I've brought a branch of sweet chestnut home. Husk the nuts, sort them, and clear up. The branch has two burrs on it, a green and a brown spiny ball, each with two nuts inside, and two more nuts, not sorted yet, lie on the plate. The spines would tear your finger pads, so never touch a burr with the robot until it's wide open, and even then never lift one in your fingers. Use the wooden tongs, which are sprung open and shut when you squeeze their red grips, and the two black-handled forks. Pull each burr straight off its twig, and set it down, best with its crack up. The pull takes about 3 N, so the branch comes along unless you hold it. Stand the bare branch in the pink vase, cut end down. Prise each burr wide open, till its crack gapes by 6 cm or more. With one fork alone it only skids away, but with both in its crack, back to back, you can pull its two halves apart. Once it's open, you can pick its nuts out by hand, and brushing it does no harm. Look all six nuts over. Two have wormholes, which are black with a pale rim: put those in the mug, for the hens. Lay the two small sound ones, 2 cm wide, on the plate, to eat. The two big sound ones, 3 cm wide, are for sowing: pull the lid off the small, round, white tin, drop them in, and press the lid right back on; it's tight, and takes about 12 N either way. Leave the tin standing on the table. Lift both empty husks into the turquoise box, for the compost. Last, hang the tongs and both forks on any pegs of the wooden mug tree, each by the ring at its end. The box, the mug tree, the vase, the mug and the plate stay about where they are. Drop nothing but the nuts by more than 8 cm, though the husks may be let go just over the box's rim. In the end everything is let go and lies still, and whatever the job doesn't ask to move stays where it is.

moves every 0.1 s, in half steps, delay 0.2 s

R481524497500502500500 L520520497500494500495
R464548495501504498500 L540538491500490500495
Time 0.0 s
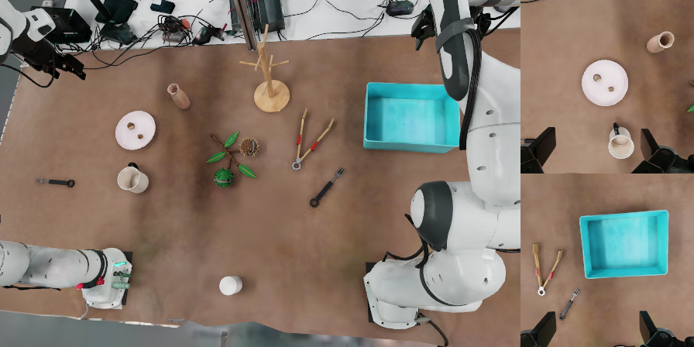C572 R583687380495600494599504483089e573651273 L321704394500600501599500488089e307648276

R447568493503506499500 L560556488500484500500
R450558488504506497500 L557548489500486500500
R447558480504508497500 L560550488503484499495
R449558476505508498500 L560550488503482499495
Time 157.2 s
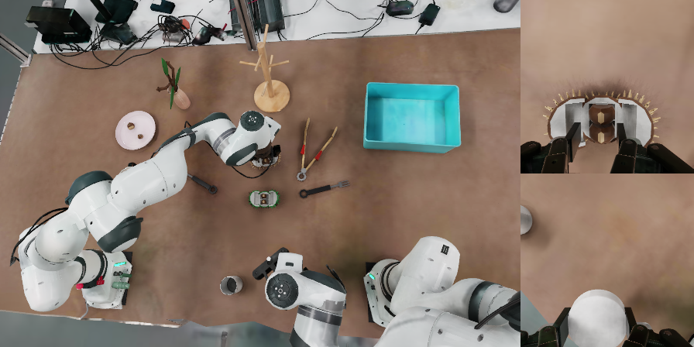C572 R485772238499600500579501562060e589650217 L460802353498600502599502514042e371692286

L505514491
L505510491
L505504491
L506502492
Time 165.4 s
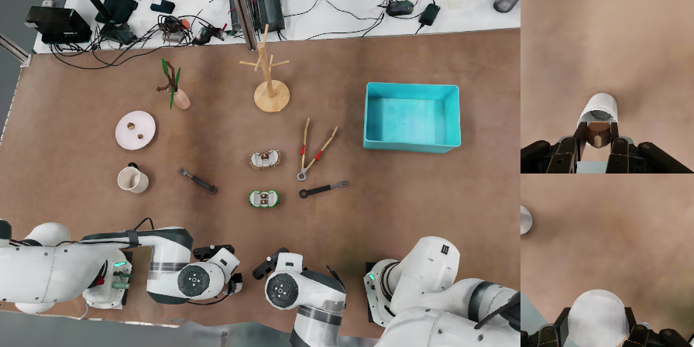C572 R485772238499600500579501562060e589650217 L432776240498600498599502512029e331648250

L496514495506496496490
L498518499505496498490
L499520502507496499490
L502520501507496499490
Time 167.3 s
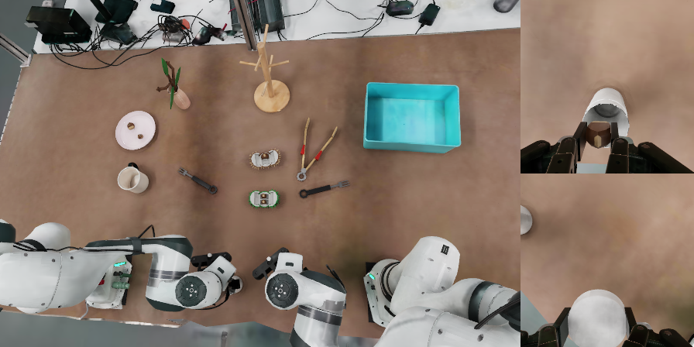C572 R485772238499600500579501562060e589650217 L429782236499600499599501513029e332649249

L509500505
L509498505
L507498504503500499515
L507498504503500499515
L507498504503500499515
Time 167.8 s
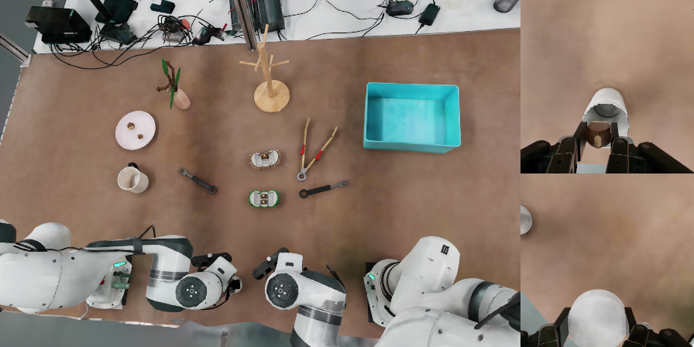C572 R485772238499600500579501562060e589650217 L429782236499600499599501513029e332649249

L508498502502500501507
L507500504
L507500504
L505500503
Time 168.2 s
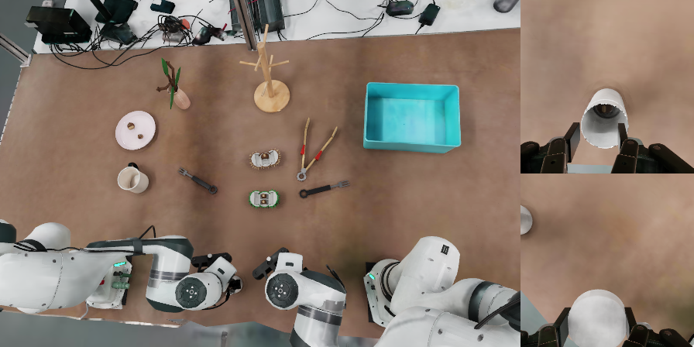C572 R485772238499600500579501562060e589650217 L429782236499600500599501513044e332649249

L505498503
L505498503
L505498503
L505498503
L509470514
L510444523
L512438551
L512442578
L504456576
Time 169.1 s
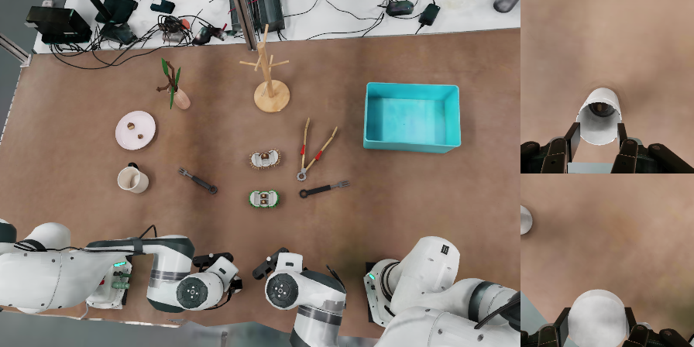C572 R485772238499600500579501562060e589650217 L432779237500600500599500514044e332649249

L504474585
L503488587
L506494593
L504498572
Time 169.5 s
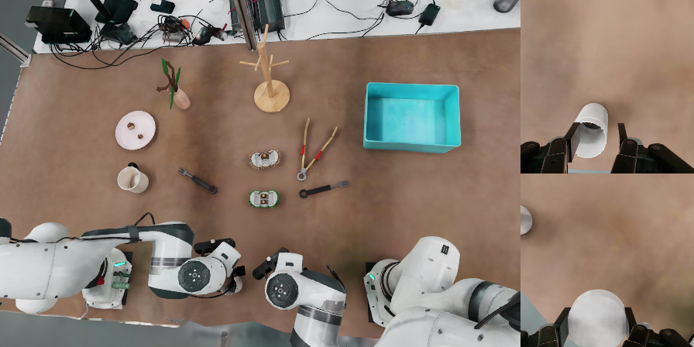C572 R485772238499600500579501562060e589650217 L435774248501600501599499515044e331648251

L509502574
L512504578498504504500
L515506589498504504500
L513504572498504504500
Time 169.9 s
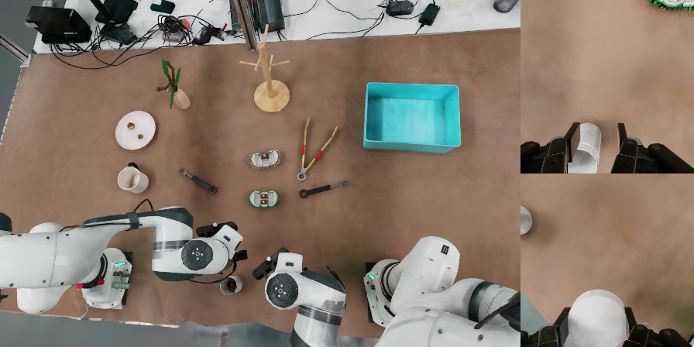C572 R485772238499600500579501562060e589650217 L437774260501600501599499516044e333649254

L514504574498504504500
L515504575497504505500
L519504586497506505500
L514504570497506505500
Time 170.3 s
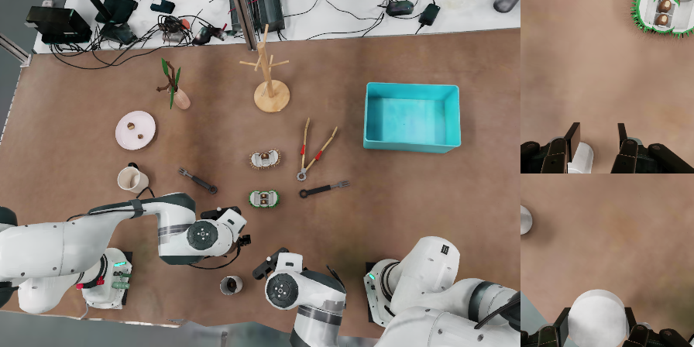C572 R485772238499600500579501562060e589650217 L439775272501600502599498516044e336650256

L514506573497504505500
L515506575495504504500
L517504585495504504500
L513504567495504504500
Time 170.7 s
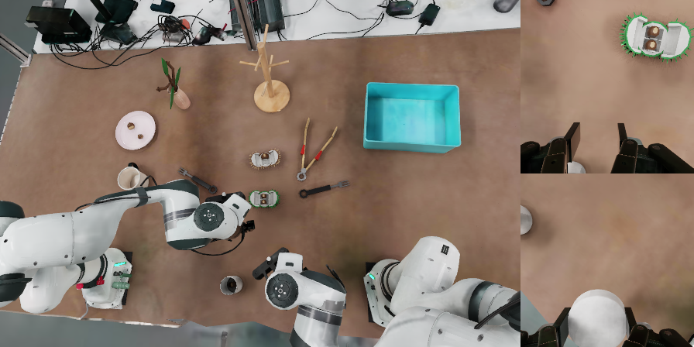C572 R485772238499600500579501562060e589650217 L442776283501600502599499516044e340652259

L514504570495504504500
L517504572495504504500
L521504583494504504500
L514504565494504504500
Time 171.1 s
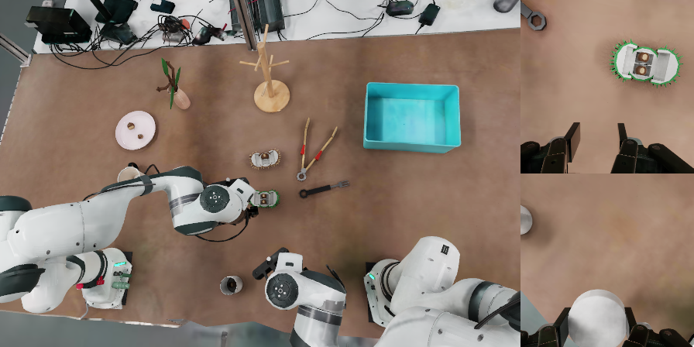C572 R485772238499600500579501562060e589650217 L444777294501600503599499516044e343654262

L516504569494504504500
L517504572492504503500
L522504581492504503500
L517504563492502503500
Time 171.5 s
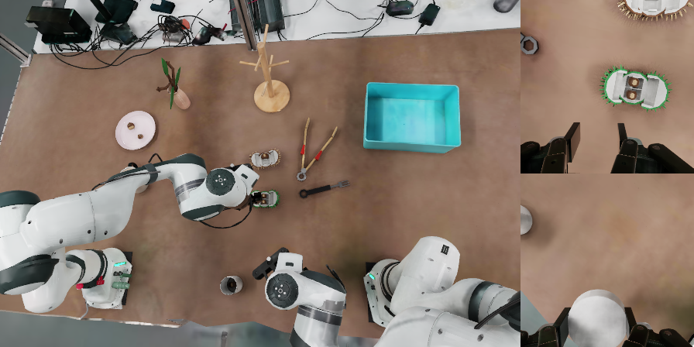C572 R485772238499600500579501562060e589650217 L447777305500600504599499515044e347657265

L518506565492502503500
L522506567490502502500
L523504577490504502500
L518504561490504502500
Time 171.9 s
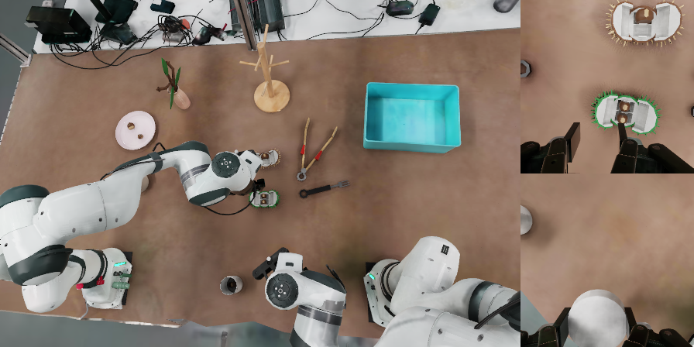C572 R485772238499600500579501562060e589650217 L449778317500600504599500515044e351660269

L520504566491504500500
L523504570491502500500
L526504581491502500500
L520504562490504502500
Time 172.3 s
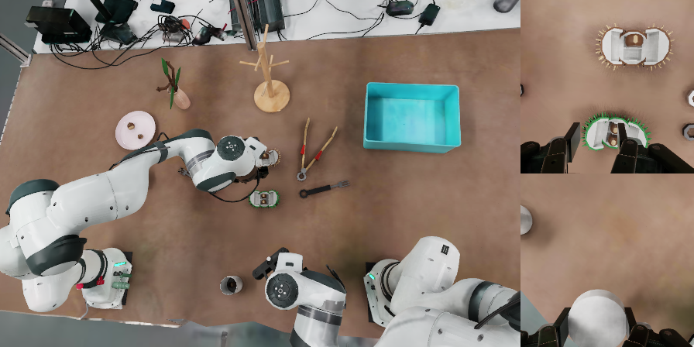C572 R485772238499600500579501562060e589650217 L452779328500600504599500515044e355665274

L522506567490504502500
L524506571491504500500
L528506582491504500500
L522504563491504500500
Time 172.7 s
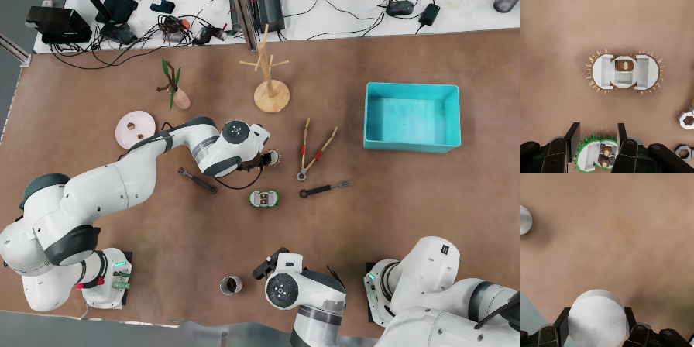C572 R485772238499600500579501562060e589650217 L455780339499600504599500515044e359671279

L523514561491504500500
L522522554491504500500
L523526552491504500500
L518520539492504498500
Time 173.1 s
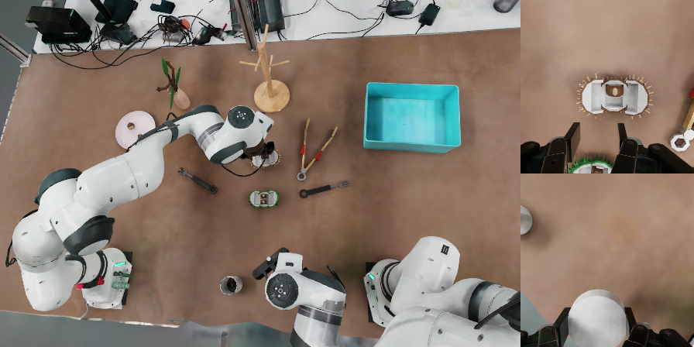C572 R485772238499600500579501562060e589650217 L457781349499600504599501515044e363677284

L514524525490504497500
L510524512490504497500
L506524505490504497500
L505522503492504498500
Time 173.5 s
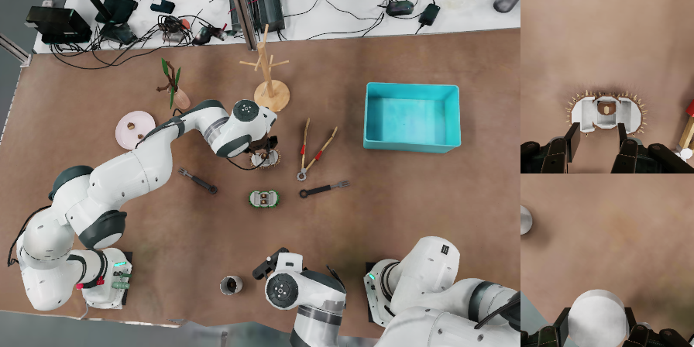C572 R485772238499600500579501562060e589650217 L459786356498600504599501515044e366684288

L505518503492504498500
L504516505492502498500
L504516505493502496500
L504516506493502496500
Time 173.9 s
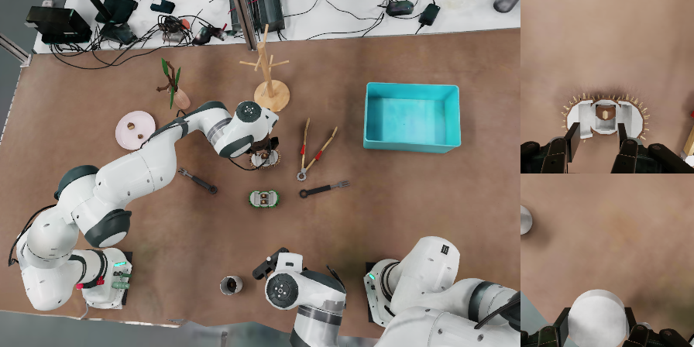C572 R485772238499600500579501562060e589650217 L459790356497600504599502515044e367687288

L504512506493502496500
L506506505492502494500
L506502505492502494500
L507498504494504495500
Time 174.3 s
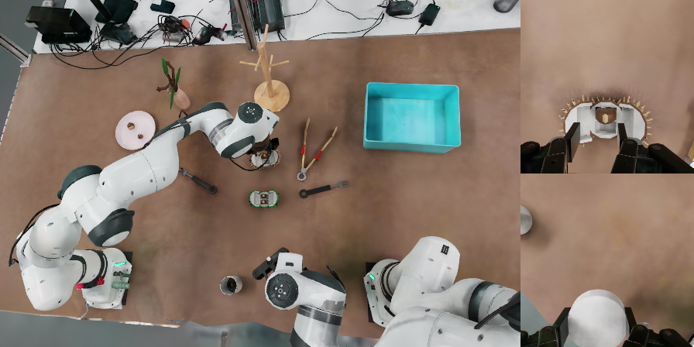C572 R485772238499600500579501562060e589650217 L459792356497600503599503515044e368688289

L507498504494504495500
L506498501494504495500
L506498501494504495500
L506498501494504495500
L506498501494504495500
L506498501494504495500
L506498501494504495500
L504498502494502495500
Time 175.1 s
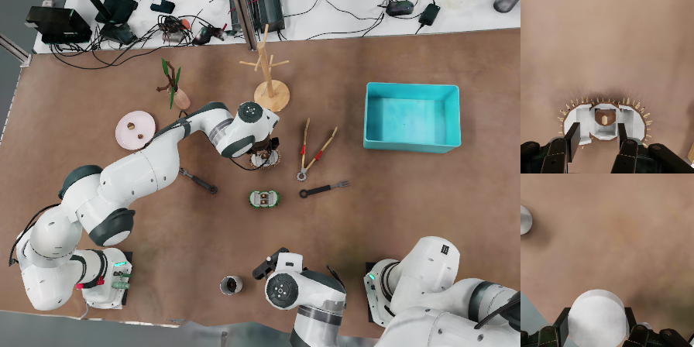C572 R485772238499600500579501562060e589650217 L459793357497600503599502515044e368689289

hold
hold
hold
L504500497
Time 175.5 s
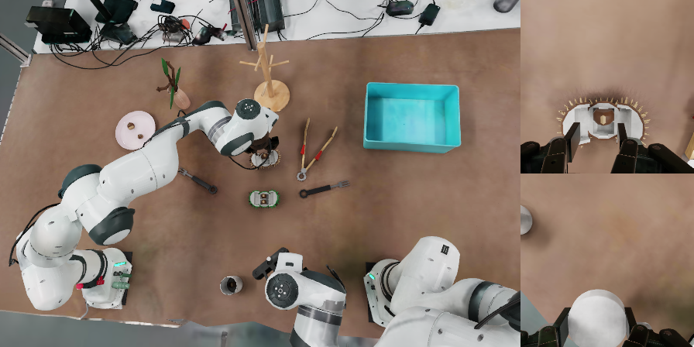C572 R485772238499600500579501562060e589650217 L459792357499600501599501514044e367689290

L504500497
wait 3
L501510498
L500520500
L500530500
L502534501
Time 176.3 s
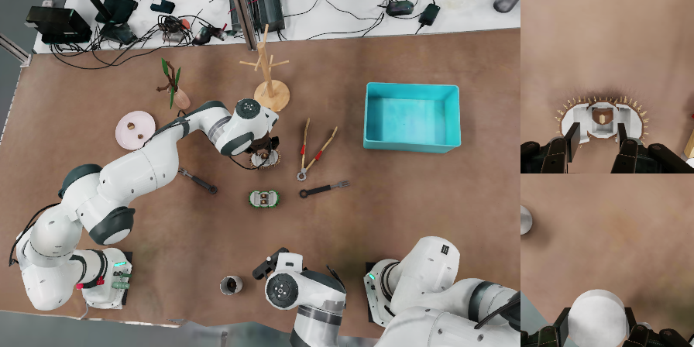C572 R485772238499600500579501562060e589650217 L460793357499600500599501514044e368690290

L502536501
L502534501
L501530503
L501524503
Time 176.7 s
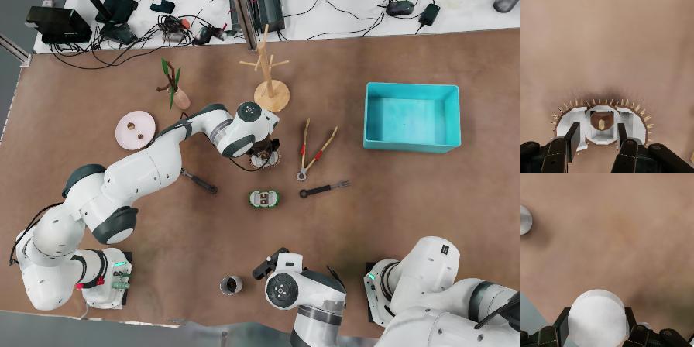C572 R485772238499600500579501562060e589650217 L460798357499600500599501514044e368691291

L501520503
L502518501
L502518501
L502518501
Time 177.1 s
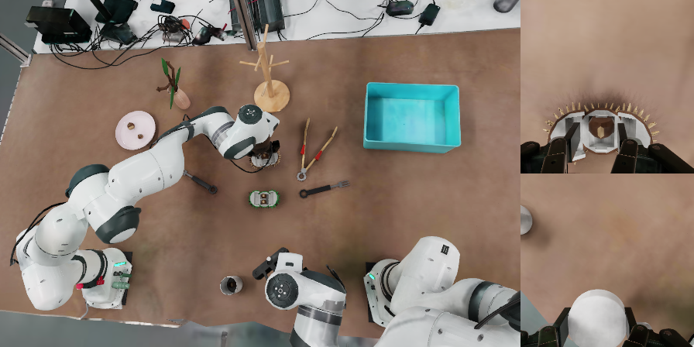C572 R485772238499600500579501562060e589650217 L460802357499600500599501514044e369693291

L502516501
L502510501
L502504501
hold
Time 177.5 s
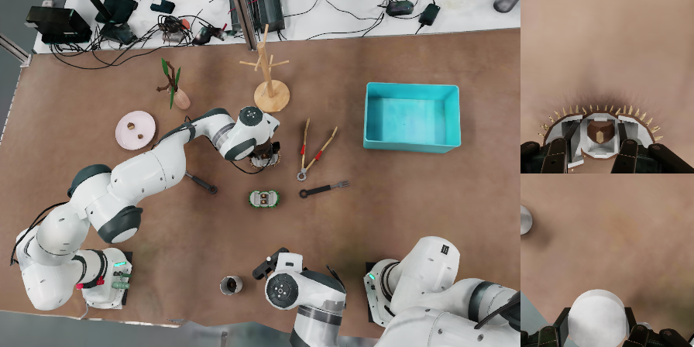C572 R485772238499600500579501562060e589650217 L460805357499600500599501514044e369695291

hold
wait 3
L500500500500500500460
L500500500500500500460
L500500500500500500460
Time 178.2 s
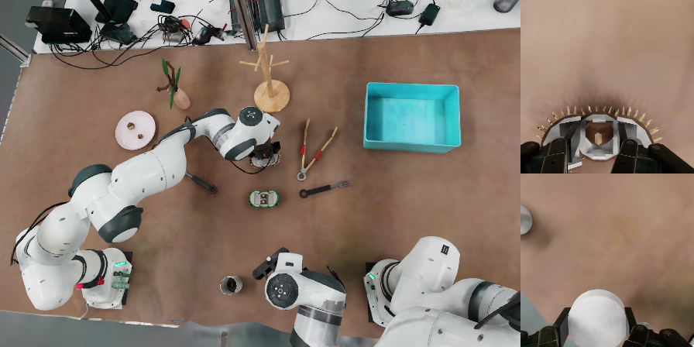C572 R485772238499600500579501562060e589650217 L460805357500600500599500514042e369695292

L500500500499500502470
L500500500499500502471
L498500499499500502471
L498500499499500502471
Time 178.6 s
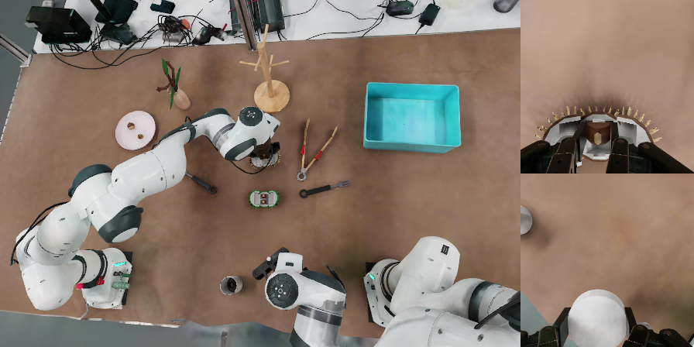C572 R485772238499600500579501562060e589650217 L460805357500600500599500514029e369695292

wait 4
L496476498
L496450498
L495428497
L491410495
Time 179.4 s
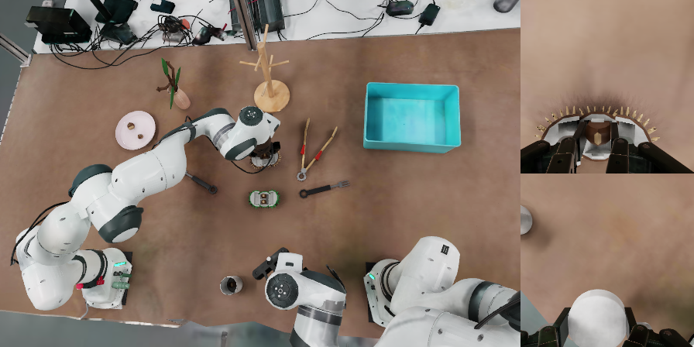C572 R485772238499600500579501562060e589650217 L461804357500600501599500514029e369695292

L486406484
L481408475
L473424448
L465442424
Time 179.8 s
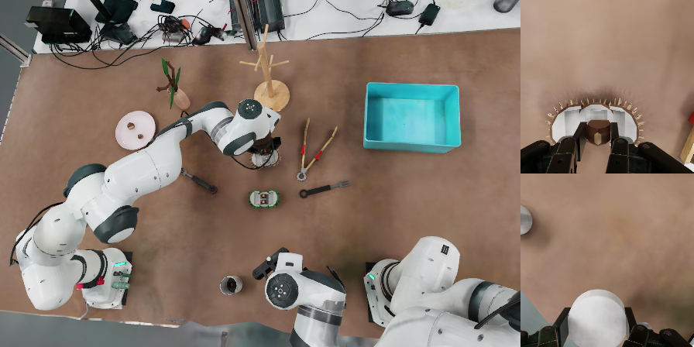C572 R485772238499600500579501562060e589650217 L462793358501600500599499514029e368691291

L461462424501500507490
L454474411501498507490
L450480405502496505490
L447482401504496505490
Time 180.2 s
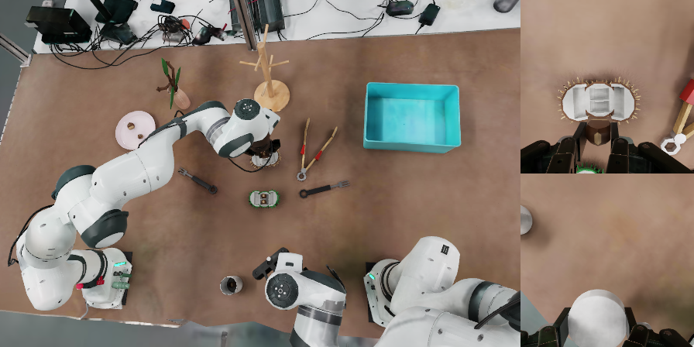C572 R485772238499600500579501562060e589650217 L462786350501600499599499512029e366684287

L451484421505496503490
L449484420505496503490
L446484416508496502490
L445484406508496502490
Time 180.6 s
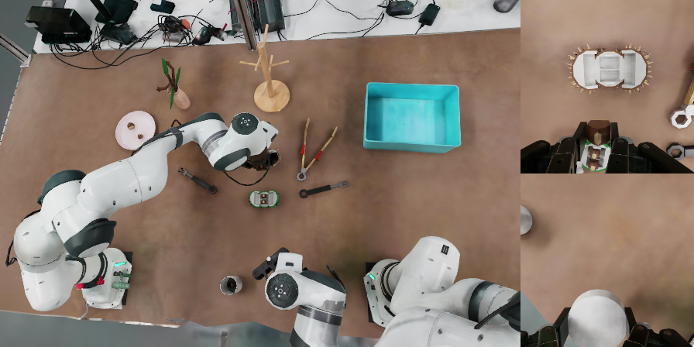C572 R485772238499600500579501562060e589650217 L460784338500600497599500512029e363676282

L450484423508496502490
L447482419507496504490
L447482419508496502490
L445484411508496502490
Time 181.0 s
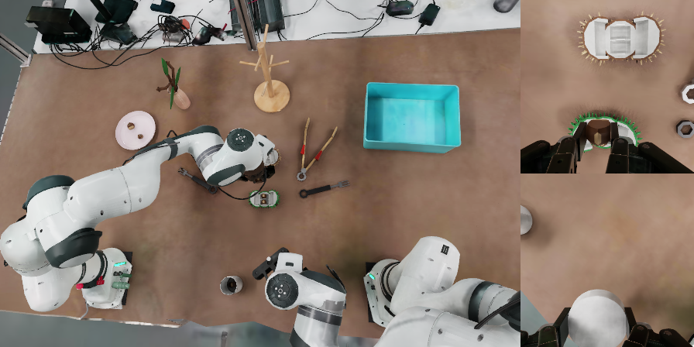C572 R485772238499600500579501562060e589650217 L457783326500600497599500512029e359670276

L449486429508496502490
L448484426508496502490
L450484423508496502490
L447484414509496500490
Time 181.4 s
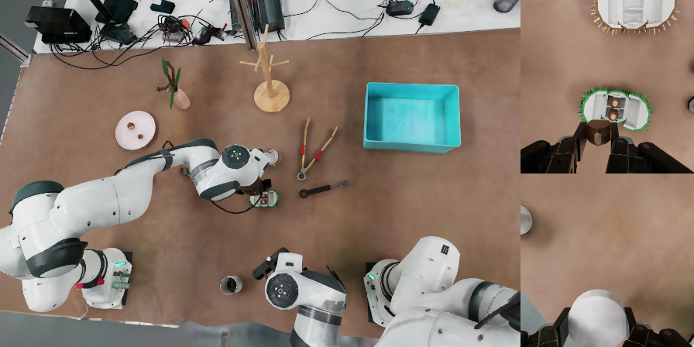C572 R485772238499600500579501562060e589650217 L453782313499600497599501512029e355664271

L452486431507496499490
L452486428507498499490
L449486424507498499490
L448486417509496500490
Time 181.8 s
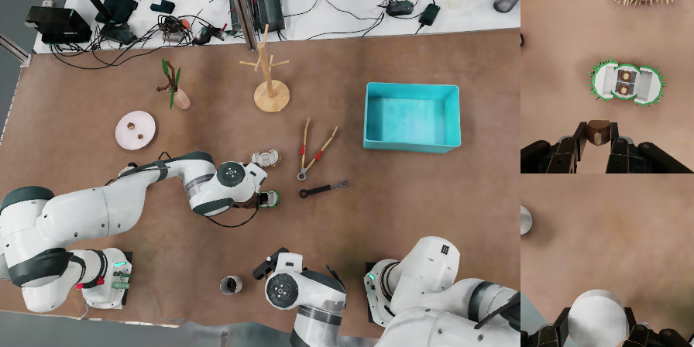C572 R485772238499600500579501562060e589650217 L451780301499600497599501512029e351660267

L454486432509496500490
L453486429509496500490
L452486426507498499490
L450486418507498499490
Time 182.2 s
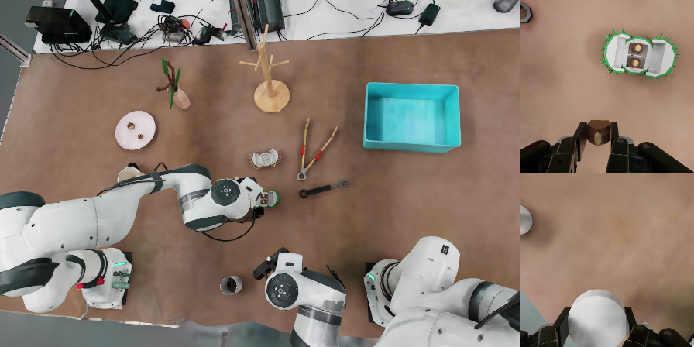C572 R485772238499600500579501562060e589650217 L448779289499600497599502513029e347656263

L454488436507496499490
L453488433510496498490
L452488431510496498490
L451488421508498497490
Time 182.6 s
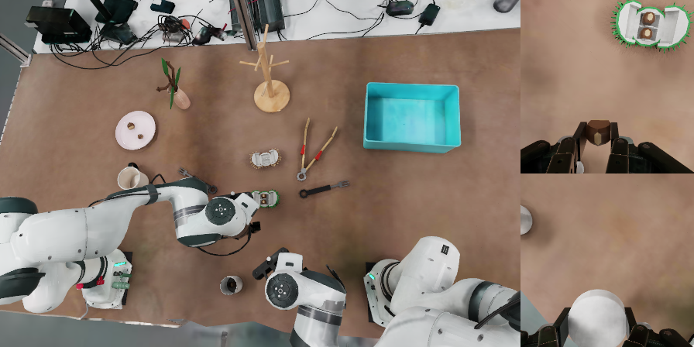C572 R485772238499600500579501562060e589650217 L445778278498600496599502512029e343654260

L456488437508498497490
L456488437508498497490
L455488434508496497490
L453488424508496497490
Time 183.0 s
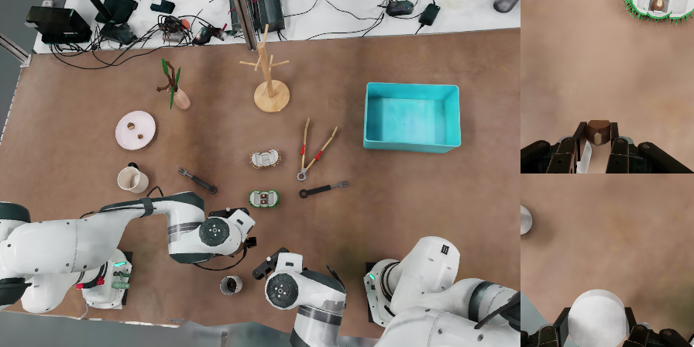C572 R485772238499600500579501562060e589650217 L442777266498600497599502512029e340652257

L457490440508496497490
L458490438508496497490
L457490435508496497490
L456492428508496497490
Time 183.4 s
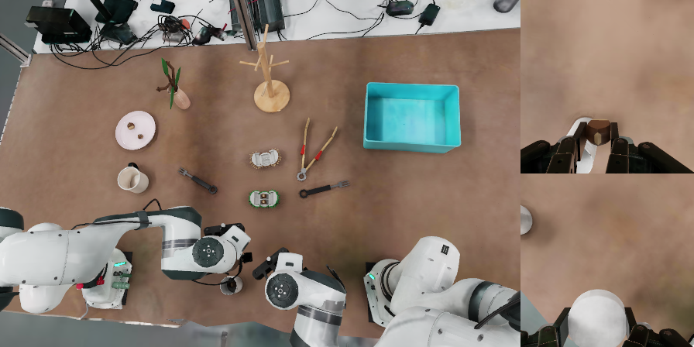C572 R485772238499600500579501562060e589650217 L439776255498600497599502512029e336650254

L461494444508498497490
L462500451508498497490
L464508461508496497490
L465512467508496497490
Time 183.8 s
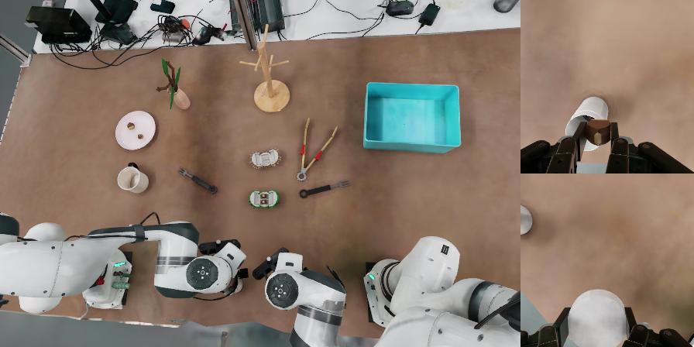C572 R485772238499600500579501562060e589650217 L436775242498600497599503512029e334649252

L469512473509496496490
L474516485509498496490
L478520495507498495490
L479522502506498496490
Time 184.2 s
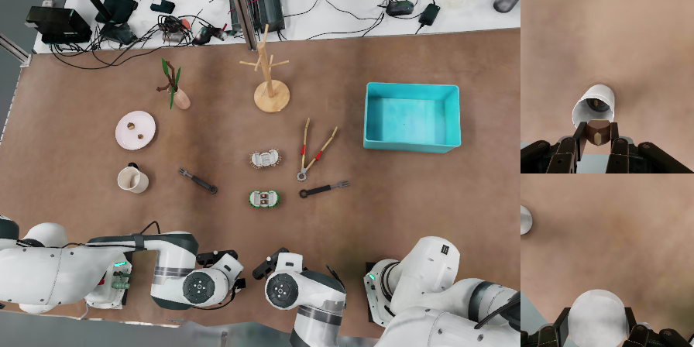C572 R485772238499600500579501562060e589650217 L434776236497600497599503512029e333649250

L479524505506496496490
L482524504508496497490
L485526503508496497490
L486528502506498496490
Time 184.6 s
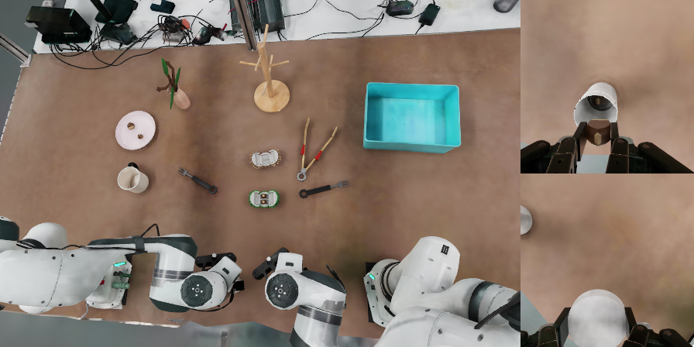C572 R485772238499600500579501562060e589650217 L433779235498600497599502513029e334649250

L486522502506498496490
L486518502505498498490
L487512504505498498490
L488508505506498496490
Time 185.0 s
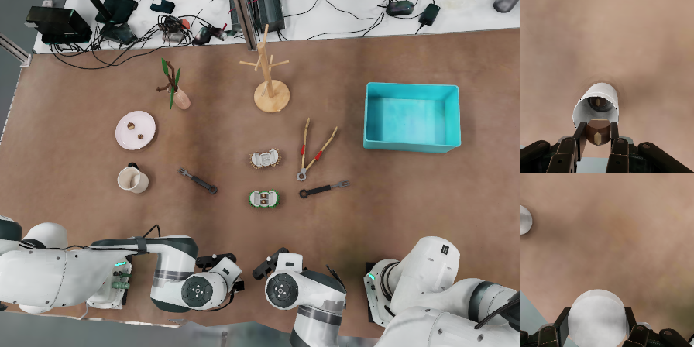C572 R485772238499600500579501562060e589650217 L432781235498600498599502513029e335649250

L488508505506498496490
L488508505506498496490
L487508504507498499490
L487508504507498499490
L487506503505498498490
L489504503
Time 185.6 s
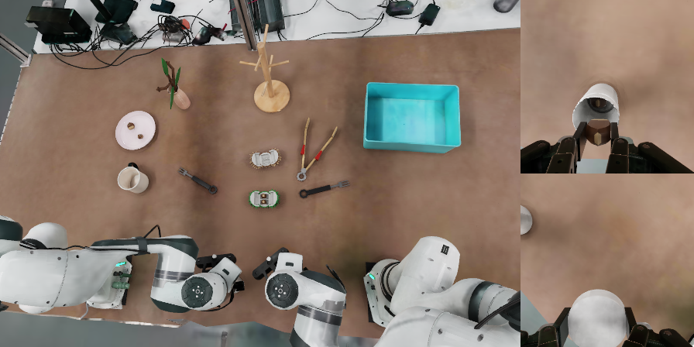C572 R485772238499600500579501562060e589650217 L432781235498600498599502513029e335649250

L491504504
L490504506
L491504504
L490504506
L491502504
L491502504
L491502504
L491502504
L491502504
L491502504
L491500504
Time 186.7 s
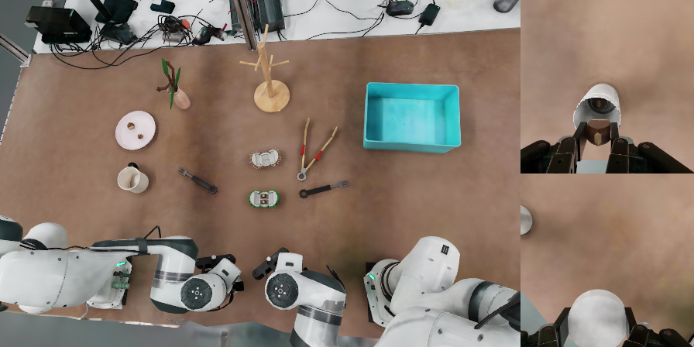C572 R485772238499600500579501562060e589650217 L432782235499600499599502513029e335649250

L494498504
L495494504
L497494505
L499492506
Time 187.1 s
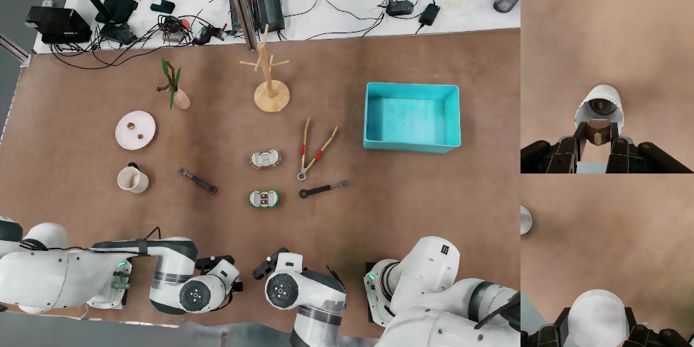C572 R485772238499600500579501562060e589650217 L431783235499600500599501514029e335649250

L499494506
L497494505501500498515
L497494505500500500515
L497494505500500500515
L497494505500500500507
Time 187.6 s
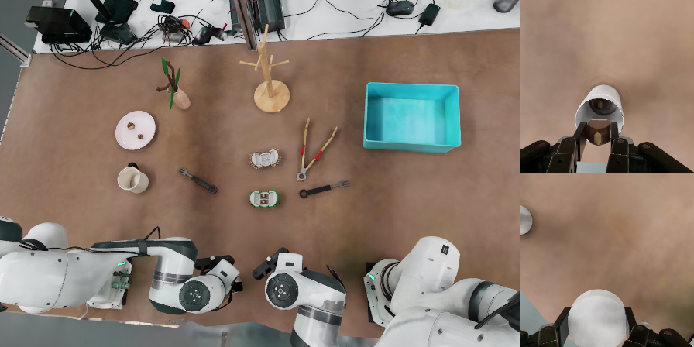C572 R485772238499600500579501562060e589650217 L431783235499600500599501514037e335649250

L497494505
L497494505
L497494505
L497494505
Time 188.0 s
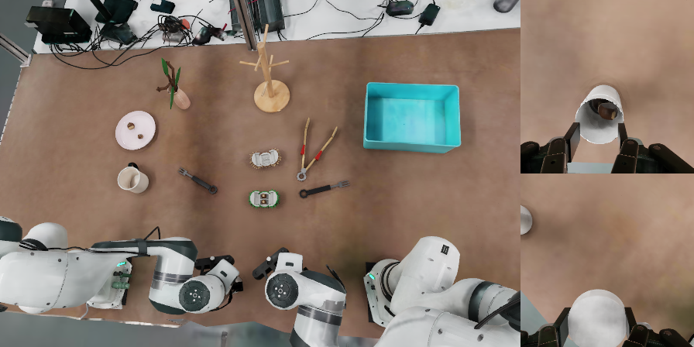C572 R485772238499600500579501562060e589650217 L431783235499600500599501514044e334649250

L498494504
L497496501
hold
L502472510
L505444521
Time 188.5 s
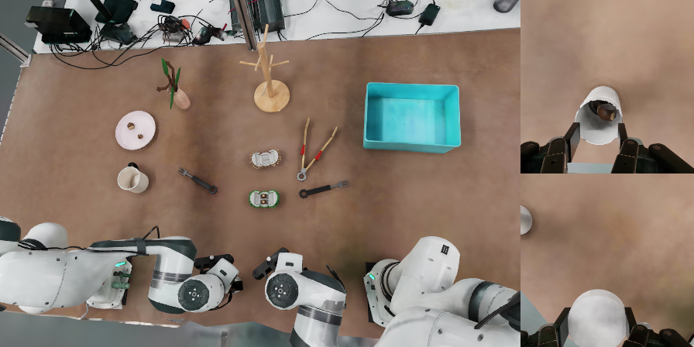C572 R485772238499600500579501562060e589650217 L431782235500600500599500514044e334649250

L505446521
L512452542499504502500
L521466560498506504500
L522480563497506505500
